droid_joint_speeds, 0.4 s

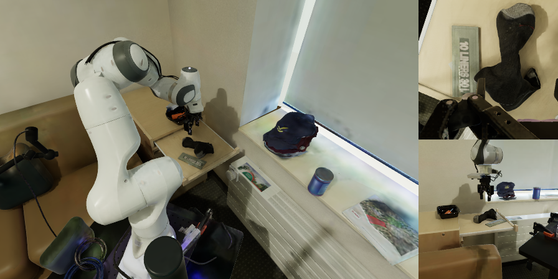R joints 58 34 -46 -120 36 139 80, 562 125 118, 0 0 -100, 100 -6 0, 76. Camera -252 -319 938, 66 29 -70, 40 -92 0

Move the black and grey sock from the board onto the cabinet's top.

[-0.26, 0.39, 0.34, 0.17, 0.31, 0.22, -0.22, 0.17]
